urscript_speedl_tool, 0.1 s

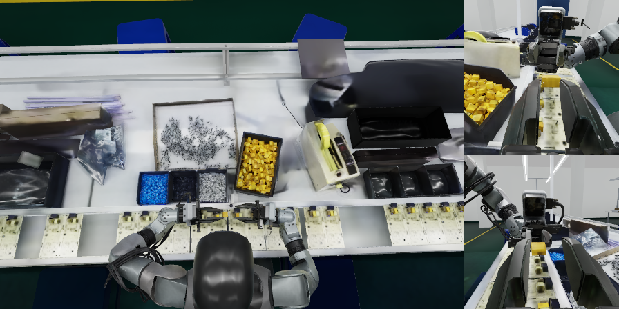R 29 876 125, -95 -31 6, 5 2 100, 28. L -28 890 118, 100 -9 2, 2 -2 -100, 16. Camera 1079, 1 94 34, 100 -1 0

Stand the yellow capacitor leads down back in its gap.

speedl(in_tool([-0.007, -0.002, 0.013, 0.16, 0.02, 0.02]), a=5) # right
rq_move(166) # right
speedl(in_tool([0.018, -0.001, 0.014, -0.02, 0.34, 0.06]), a=5) # left
rq_move(255) # left
